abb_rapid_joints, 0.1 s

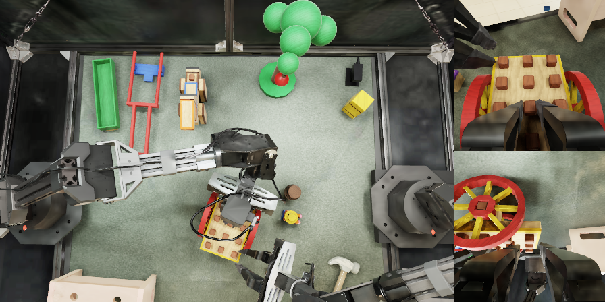R joints 32 7 31 -66 39 -80, -121 -34 116, 23 67 -71, -95 31 -1, 23. L joints 11 47 -33 -40 106 124, -41 -10 103, -72 29 -63, 37 93 1, 11. Camera 14 -3 861, 15 1 -99, 1 -100 0
T_ROB_R: MoveAbsJ [31.6,7.4,30.8,-65.6,38.8,-79.9], vmax, fine, tool0;
T_ROB_R: g_MoveTo 22.6;
T_ROB_L: MoveAbsJ [10.9,47.3,-33.2,-40.3,105.9,123.6], vmax, fine, tool0;
T_ROB_L: g_MoveTo 11.5;

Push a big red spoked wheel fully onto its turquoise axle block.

T_ROB_R: MoveAbsJ [31.2,8.6,30.5,-66.4,38.2,-79.1], vmax, fine, tool0;
T_ROB_R: g_MoveTo 21.9;
T_ROB_L: g_MoveTo 0.0;
